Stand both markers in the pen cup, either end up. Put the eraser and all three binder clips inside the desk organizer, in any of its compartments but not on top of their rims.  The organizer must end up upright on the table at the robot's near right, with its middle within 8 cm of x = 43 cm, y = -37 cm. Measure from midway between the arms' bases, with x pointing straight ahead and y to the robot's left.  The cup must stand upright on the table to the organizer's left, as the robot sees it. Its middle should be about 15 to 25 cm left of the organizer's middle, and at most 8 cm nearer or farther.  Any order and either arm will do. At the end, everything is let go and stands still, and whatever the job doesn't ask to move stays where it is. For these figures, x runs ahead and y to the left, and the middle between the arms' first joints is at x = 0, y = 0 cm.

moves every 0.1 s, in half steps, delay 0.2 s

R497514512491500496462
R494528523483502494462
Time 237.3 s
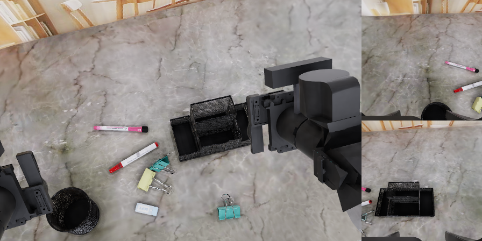C564 R540634312481570569597502525072 L430633281478568570596500529074

R484536547477502492474
R479552559471502491500
R485550535475502492510
R487550534476502490500
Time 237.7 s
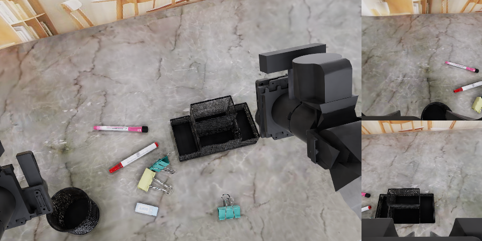C564 R537634321481572567597502525035 L430633281478568570596500529074

R488550538478504490500
R482550553478504490500
R483568549476504490500
R488574538474504489500
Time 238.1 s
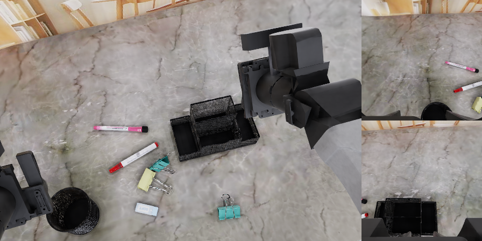C564 R534637331482575564597501526035 L430633281478568570596500529074

R491572527474504489500
R497572514477504492500
R500570500481504493500
R502566492485502494500
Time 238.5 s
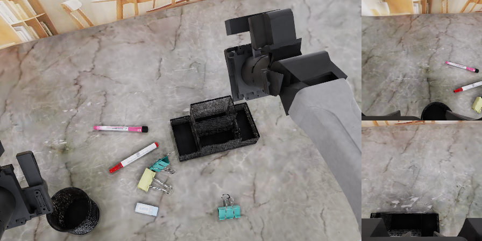C564 R531644340484579559597500526035 L430633281478568570596500529074

R501566494487502495500
R502564492487502495500
R503564495487502495500
R503564497489502495500
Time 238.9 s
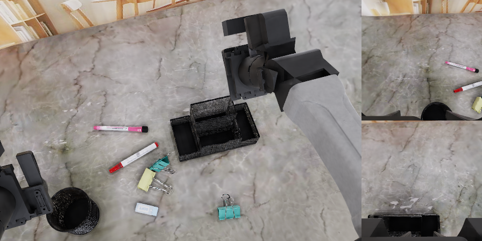C564 R531646340484579559597500526035 L430633281478568570596500529074

R501552496491502496500
R501540494492502498500
R503536495490502498500
R502538492490502498500
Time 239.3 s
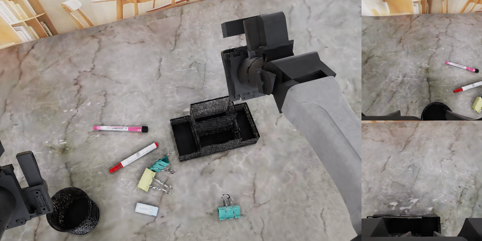C564 R530647341484579560597500526035 L430633281478568570596500529074

R502538490490502498500
R502538490490502498500
R502538490490502498500
R502538490488502497500
R502540490488502497500
R502538490490502498500
R502538490490502498500
R504538491488502497500
R502534490490500498500
R502534492490502498500
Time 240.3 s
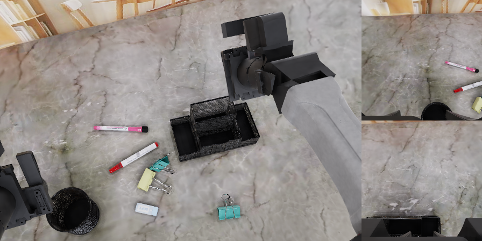C564 R530647341484579560597500526035 L430633281478568570596500529074

R502534492490502498500
R504534493490502498500
R502534492490502498500
R502534492490502498500
R502532492490502498500
R502534492490502498500
R502534492490502498500
R502534492490502498500
R502560490487502495500
R503588488483502494500
R503606486481504493500
R503608486481504493500
R501594494487504495500
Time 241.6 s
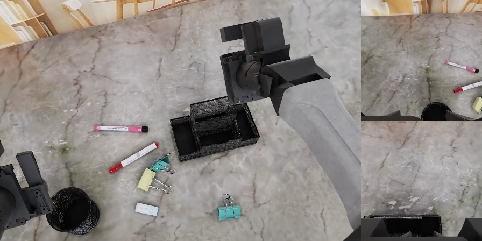C564 R531655340485582556597500526035 L430633281478568570596500529074

R499578504493504496500
R498564508
R498558510
R500550502
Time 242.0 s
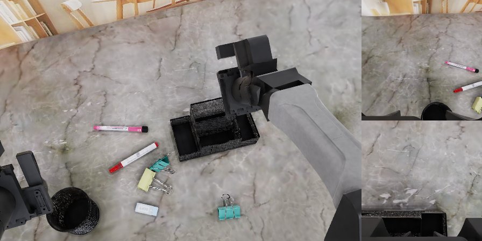C564 R531666340486584552597500525035 L430633281478568570596500529074

R500546498
R501538494495504497500
R502532492495502497500
R500504502500502498500
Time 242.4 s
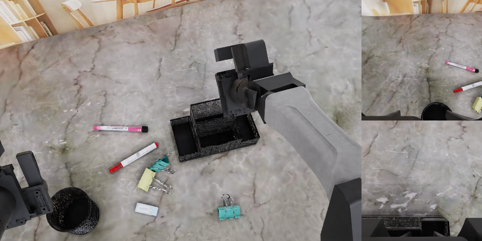C564 R530669341486583553597500525035 L430633281478568570596500529074

R498476510508500502500
R498476510508500502500
R498478510508500502500
R498478508506500501500
R498480508
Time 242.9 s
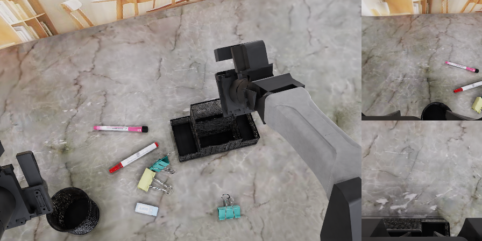C564 R530669341486583554597500525035 L430633281478568570596500529074

R499480506
R499480506
R499480506
R499480506
R499480506
R499480506
R499480506
R499482506
R499484504
R500490502
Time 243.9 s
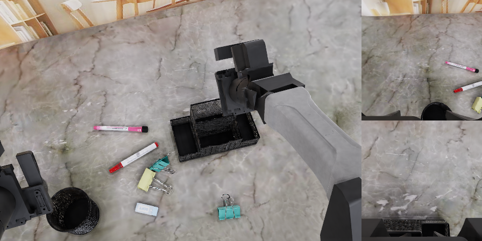C564 R530668342486582555597500525035 L430633281478568570596500529074

R500494500
hold
hold
hold
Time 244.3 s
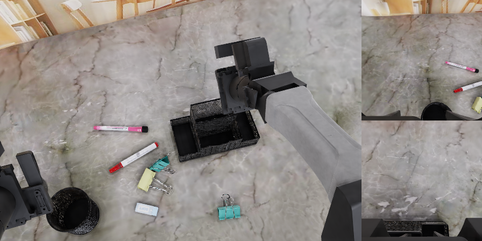C564 R530666343485582556597500525035 L430633281478568570596500529074

hold
R500498498500500500465 L518508492498510500500
R499498498500500500465 L537516485498520500500
R500500498500500500480 L558526474499524498500
L583542468499528498500
L572548471497524497500
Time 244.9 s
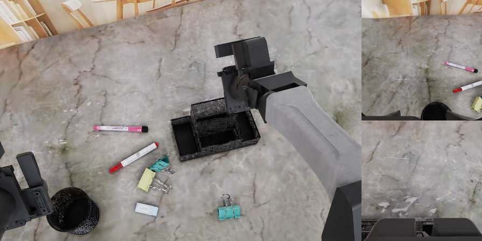C564 R530666343485581556597500525000 L433632280480566573597501526074

L569554472497520497500
L566558476497518497500
R500500498 L577564472496520499500
L555552477496512499500
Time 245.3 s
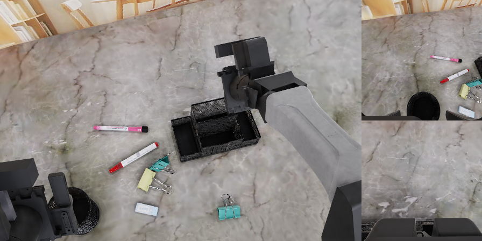C564 R530666343485581556597500525000 L445636276490565576599501512074

R501486496 L549554480496508499500
R503472495498498500500 L548560481498506500500
R504460493 L562572477498510500500
R503458495 L549562480496508499500
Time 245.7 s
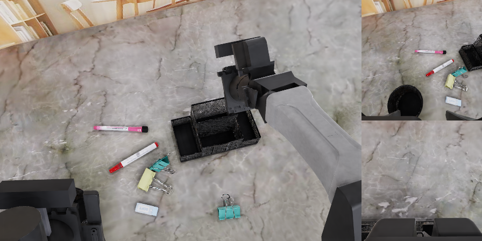C564 R530666342485582556597500525000 L455642273498564577600500502074

R515450498502492500500 L541564486496506499500
R527446501502488500500 L541568492498506501500
R541442502502484500500 L552584489496510501500
R534450503501486502500 L538570489494506500500
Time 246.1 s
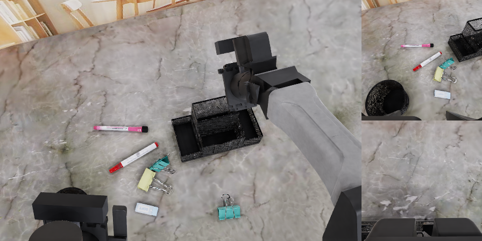C564 R531662342486582555596499527000 L464650270505564576600500494074

R545464503500482502500 L532570496496506501500
R553478503495478503500 L534578503496510501500
R563486504491476502500 L544596499493516502500
R577490507493476502500 L532594502491512502500
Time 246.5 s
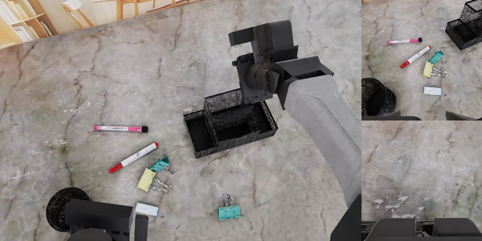C564 R539657344483582555595499531000 L472657270511564576599500486074

R578498510493474502500 L520576511496508501500
R575512507491472504500 L513560520500506500500
R571536506489468503500 L513548520502506499500
R565556504488466505500 L510544517
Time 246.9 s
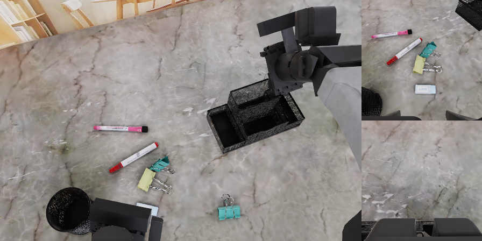C564 R554651347480581555593497537000 L476668272514565574598500482074

R543560501486470505500 L506538508
R517572496488474505500 L504528501498502501500
R497570495490480506500 L503524495498502501500
R487572495492484506500 L500522492
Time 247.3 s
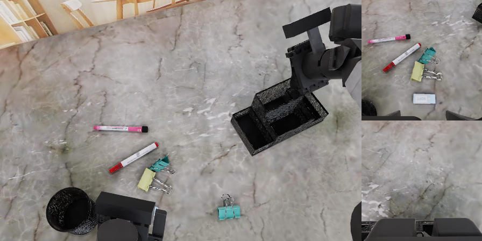C564 R566656348476582551589497546000 L477669276515562577598500481074

R489574495492488506500 L501522490494502500500
R492574500494492507500 L499526487493502502500
R492568506499494506500 L499526487493502502500
R491562510499494506500 L499526487493502502500
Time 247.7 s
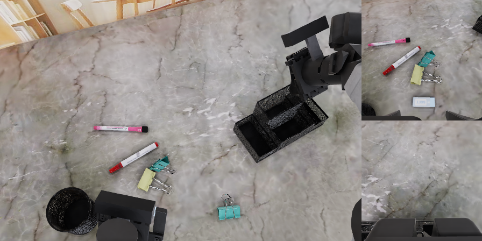C564 R565660347473583549587499550000 L477668276515561578598500481074

R494556509499496504500 L499526487493502502500
R494550509499496504500 L499526487493502502500
R494540509 L500526485493502502500
R494532507499496504500 L500526485491502502500
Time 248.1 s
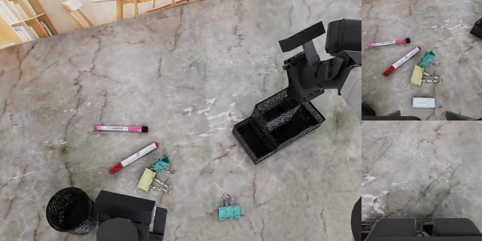C564 R565663348473582550586498550000 L477668277515561578598499481074

R494524507 L498528485491502502500
R494524507 L498528485491502502500
R495524505 L498528485491502502500
R495524505 L498528485491502502500
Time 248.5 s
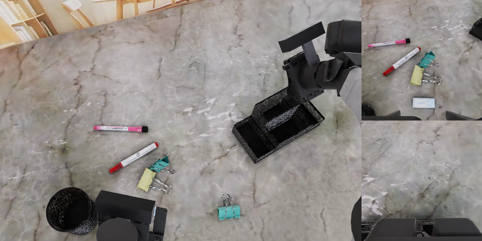C564 R565663348473582551586497550000 L477668277515561578598499481074

R495524505 L498528485491502502500
R495524505 L498528485491502502500
R495524505 L498528485491502502500
R495524505 L498528485491502502500
R497522505 L497524487493502502500
R497514503 L499520489493502502500
R500504502 L499510496
L500506498
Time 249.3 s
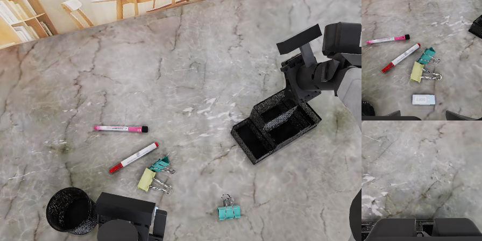C564 R564666348470582549585500552000 L477670275515563577598500481074

L500506498
L500504498
L500504498
L500504498
L500504498
L499504498
L499504498
L499504498
hold
L500504498
L504520509
L507534520500502500500
L508546533500504500500
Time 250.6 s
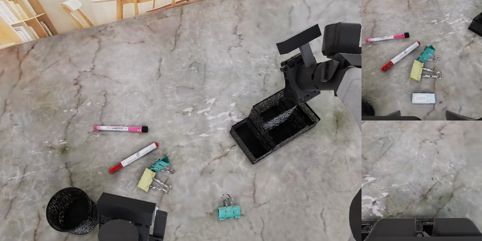C564 R564666349470582550585500552000 L477672275515564576598500481074

L511544538
L509522535507504498500
L511502544514502495500
L510492548516500496500
